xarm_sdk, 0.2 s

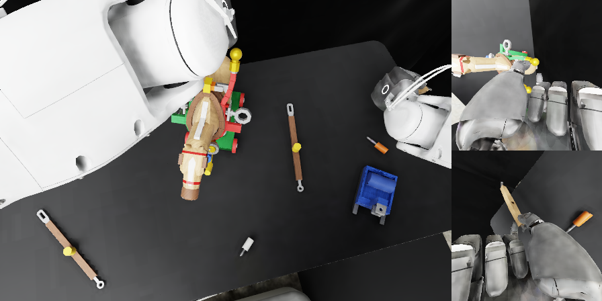R 539 -471 74, 17 -76 -63, -98 -21 -2, 9, tips -36 -92 189, -34 -106 190, -18 -80 94, 2 -81 88, 23 -81 82. L 590 23 340, 53 36 -76, 58 -82 1, 31, tips -41 80 195, -40 119 195, -17 77 97, 3 78 91, 24 78 85. Camera 265 36 727, 33 -7 -94, -21 -98 0
right.set_servo_cartesian([539.4, -470.9, 73.9, -178.0, -51.0, -79.6])
right.set_gripper_position(81)
right.move_thumb(-35.8, -91.6, 189.5)
right.move_index(-34.4, -106.3, 190.4)
right.move_middle(-18.3, -79.7, 93.9)
right.move_ring(1.8, -80.6, 87.8)
right.move_little(22.9, -81.2, 81.8)
left.set_servo_cartesian([590.1, 23.4, 340.0, 179.0, -40.1, 35.8])
left.set_gripper_position(280)
left.move_thumb(-40.9, 80.0, 194.6)
left.move_index(-39.6, 118.7, 195.3)
left.move_middle(-17.2, 77.3, 97.4)
left.move_ring(2.6, 77.6, 91.5)
left.move_little(24.1, 78.3, 85.1)

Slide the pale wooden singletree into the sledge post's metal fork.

right.set_servo_cartesian([538.3, -461.7, 91.2, -176.8, -39.5, -88.5])
right.set_gripper_position(0)
right.move_little(23.0, -81.1, 81.9)
left.set_servo_cartesian([590.1, 23.2, 340.1, 179.0, -40.2, 35.7])
left.set_gripper_position(293)
left.move_thumb(-40.9, 80.2, 194.6)
left.move_index(-39.5, 118.3, 195.2)
left.move_little(24.0, 78.4, 85.0)
